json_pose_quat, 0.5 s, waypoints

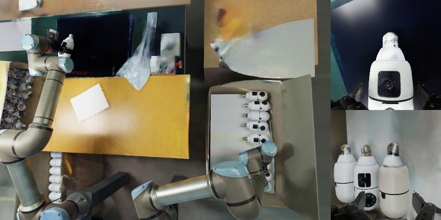R 236 -824 -322, -42 -9 -90, 91 2 -42, 79. L 925 365 27, 24 5 -97, -34 -93 -14, 88. Camera 487 -483 1192, 6 19 -98, 2 -98 -19
{"right": {"position": [0.236, -0.824, -0.322], "rotation": [0.124, -0.677, -0.702, 0.182], "gripper": 0.079}, "left": {"position": [0.925, 0.365, 0.027], "rotation": [0.048, -0.976, 0.181, -0.114], "gripper": 0.088}}

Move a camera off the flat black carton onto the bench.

{"right": {"position": [0.236, -0.824, -0.323], "rotation": [0.125, -0.677, -0.703, 0.182]}, "left": {"position": [0.925, 0.365, 0.026], "gripper": 0.048}}
